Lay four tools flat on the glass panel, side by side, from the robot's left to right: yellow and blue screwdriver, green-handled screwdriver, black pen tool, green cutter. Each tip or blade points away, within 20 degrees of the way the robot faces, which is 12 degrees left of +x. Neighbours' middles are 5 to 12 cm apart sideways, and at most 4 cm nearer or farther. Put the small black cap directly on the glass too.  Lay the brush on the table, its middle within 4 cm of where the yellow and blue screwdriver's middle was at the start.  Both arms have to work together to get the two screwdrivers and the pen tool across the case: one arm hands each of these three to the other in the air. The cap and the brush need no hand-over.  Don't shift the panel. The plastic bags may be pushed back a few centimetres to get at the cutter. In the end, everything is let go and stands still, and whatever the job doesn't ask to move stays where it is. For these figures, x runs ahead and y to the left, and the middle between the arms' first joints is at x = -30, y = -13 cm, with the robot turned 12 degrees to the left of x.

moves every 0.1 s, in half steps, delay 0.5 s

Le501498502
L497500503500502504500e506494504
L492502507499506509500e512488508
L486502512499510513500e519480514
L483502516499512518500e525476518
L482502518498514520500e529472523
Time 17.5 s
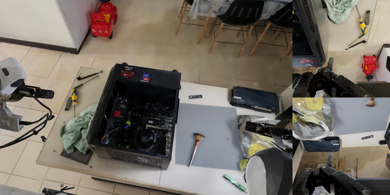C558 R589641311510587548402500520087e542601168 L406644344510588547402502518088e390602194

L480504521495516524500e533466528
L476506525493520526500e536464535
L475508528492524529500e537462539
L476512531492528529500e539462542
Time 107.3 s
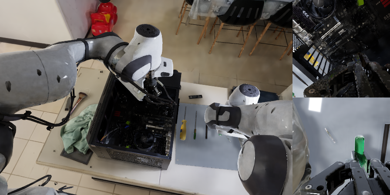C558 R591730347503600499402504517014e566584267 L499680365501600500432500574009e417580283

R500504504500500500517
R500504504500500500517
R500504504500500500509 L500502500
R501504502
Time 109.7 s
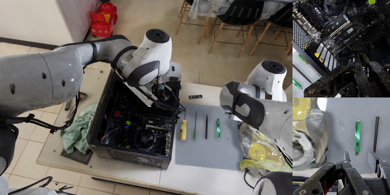C558 R596700348503600499402503518038e563576248 L506680359500600500430500572009e419580283

R518424501 L530500477500498500491
R510446498 L521498483
R508456499500500500508 L518500486500496500491
R513448501501500502508 L522502485
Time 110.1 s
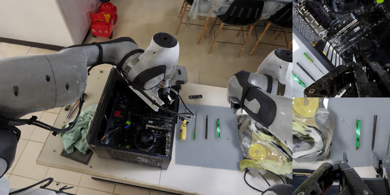C558 R599688348502600499402502517044e563575244 L511680356500600500429500570009e420580284

R517424500499500503506 L530502479500498500491
R511446495 L520500485
R507456501 L518500486498496501491
R510448503 L523502482
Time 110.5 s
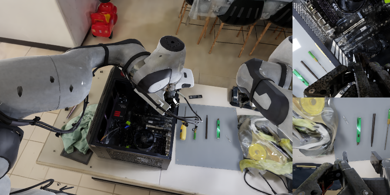C558 R601676349502600499402502517045e563575240 L516680352500600500427500568009e421581285

R516424502 L531502476498498501491
R512446497 L520500485
R510454498501500502507 L518502486501496502491
R512448502501500502507 L526506483
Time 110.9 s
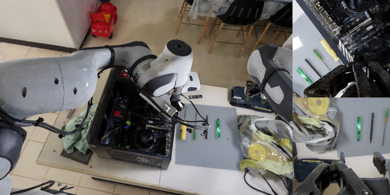C558 R604664349501600499402501518052e563574239 L520680349500600500426500567009e423582286

R515428500501500502505 L533508476500496500491
R508448499 L540514471500494500491
R505478502 L545522467500494500491
R503494503 L544524469
